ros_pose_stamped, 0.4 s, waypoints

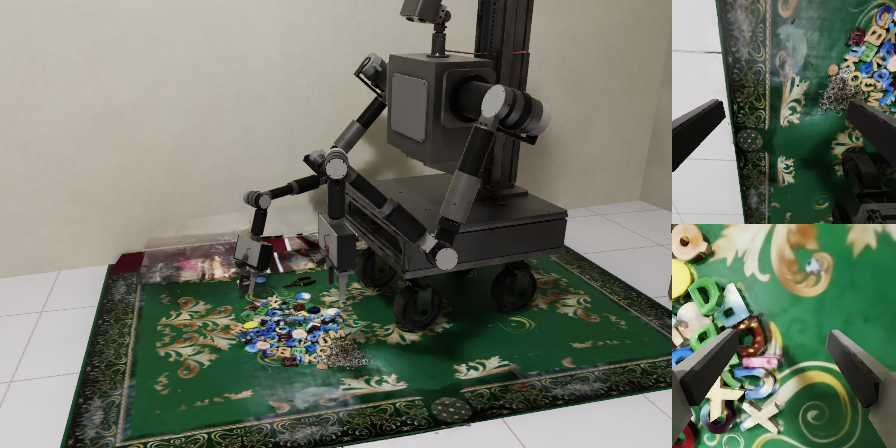R 574 -173 67, 29 19 -94, 32 -94 -9, 59. L 465 407 317, 0 -2 -100, -4 -100 2, 82. Camera 904 1614 945, -32 -88 -34, -94 34 0
right_pose: {position: {x: 0.5740, y: -0.1729, z: 0.0668}, orientation: {x: -0.972, y: -0.155, z: -0.162, w: 0.070}}
right_gripper: {position: 0.0588}
left_pose: {position: {x: 0.4648, y: 0.4075, z: 0.3173}, orientation: {x: 1.000, y: -0.022, z: -0.002, w: 0.008}}
left_gripper: {position: 0.0818}

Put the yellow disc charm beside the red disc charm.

right_pose: {position: {x: 0.5946, y: -0.0286, z: 0.0661}, orientation: {x: -0.940, y: -0.247, z: -0.197, w: 0.127}}
right_gripper: {position: 0.0579}
left_pose: {position: {x: 0.4651, y: 0.4074, z: 0.3175}, orientation: {x: 1.000, y: -0.022, z: -0.002, w: 0.007}}
